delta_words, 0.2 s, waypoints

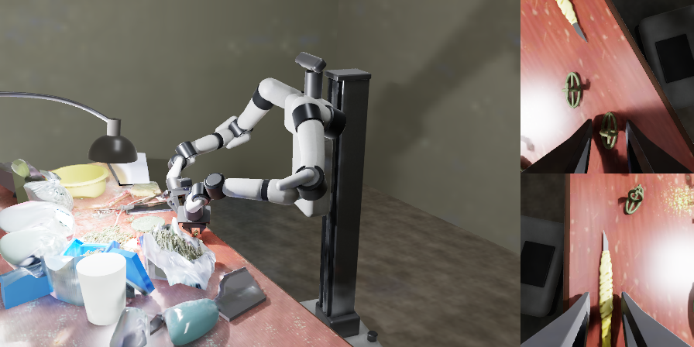R -266 811 1803, 30 79 -53, -87 -1 -50, 25. L -211 810 1673, -2 88 47, 100 1 2, 28. Base. Camera 824, 0 34 94, 100 0 0

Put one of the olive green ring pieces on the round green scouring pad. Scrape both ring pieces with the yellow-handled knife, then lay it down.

R close 2 L right 0 tipaway 0 close 2 B500500500
